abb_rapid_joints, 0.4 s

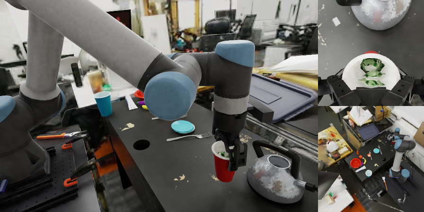R joints -228 -58 95 -127 -90 -24, 529 -385 109, 0 0 -100, -40 -92 0, 71. Camera 206 -642 462, 42 80 -43, 87 -49 -9
MoveAbsJ [-227.9,-58.1,94.8,-126.9,-90.0,-24.3], vmax, fine, tool0;
g_MoveTo 71.1;

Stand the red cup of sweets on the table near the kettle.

MoveAbsJ [-233.0,-56.3,92.7,-126.6,-89.8,-28.1], vmax, fine, tool0;
g_MoveTo 71.0;
